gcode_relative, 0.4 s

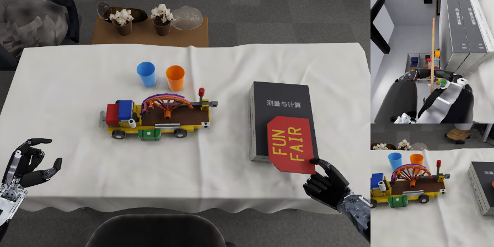R 302 -373 99, 82 57 1, 1 1 -100, 4, tips 28 29 140, 16 55 138, 2 26 75, -14 30 76, -32 34 79. L 314 307 172, 45 -88 13, 79 46 40, 44, tips -16 16 142, -6 82 138, 6 33 70, 22 35 69, 39 39 69. Camera 112 -23 772, 42 0 -91, -1 -100 0

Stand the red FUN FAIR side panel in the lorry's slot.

T1 G91 G1 X-0.1 Y11.5 Z3.8 A0.6 B-1.9 C-0.1 S0.0
T2 G91 G1 X2.1 Y-11.5 Z2.8 A-0.3 B0.6 C-0.5 S49.9
